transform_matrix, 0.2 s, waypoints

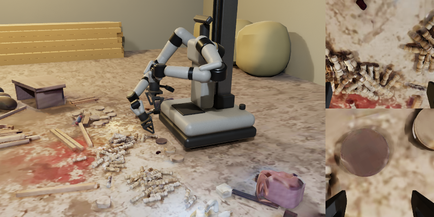R 323 12 97, -50 13 -86, 23 97 2, 60. L 364 189 323, 3 2 -100, -2 100 2, 90. Camera 833 1718 890, -30 -89 -34, -95 32 0
right matrix: -0.836 0.228 -0.500 0.323 0.187 0.974 0.132 0.012 0.517 0.017 -0.856 0.097; gripper: 0.060
left matrix: -0.999 -0.018 0.032 0.364 -0.018 1.000 0.022 0.189 -0.033 0.022 -0.999 0.323; gripper: 0.090

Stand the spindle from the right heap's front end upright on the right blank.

right matrix: -0.816 0.203 -0.542 0.338 0.171 0.979 0.110 -0.052 0.553 -0.003 -0.833 0.090; gripper: 0.046
left gripper: 0.089
